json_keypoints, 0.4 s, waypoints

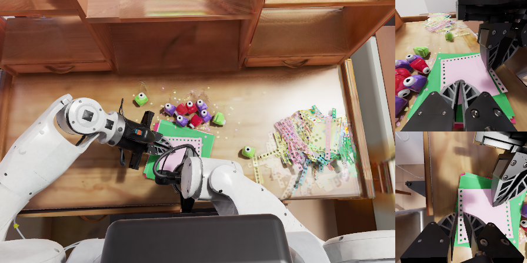R 166 37 22, 8 29 -95, 99 -10 5, 10. L 246 68 17, -21 -73 -66, -96 28 -1, 0. Camera 96 -2 832, 23 -1 -97, -3 -100 0
{"right": {"points": [156.2, 2.1, 136.6, 150.6, 38.3, 21.4, 180.5, 35.3, 22.9]}, "left": {"points": [270.2, 154.8, 95.6, 235.9, 70.3, 16.9, 255.1, 64.8, 17.1]}}

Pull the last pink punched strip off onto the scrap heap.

{"right": {"points": [158.0, -2.1, 146.8, 152.7, 37.7, 32.9, 179.3, 35.3, 34.0]}, "left": {"points": [269.7, 156.8, 92.8, 235.8, 72.2, 14.1, 255.0, 66.8, 14.1]}}
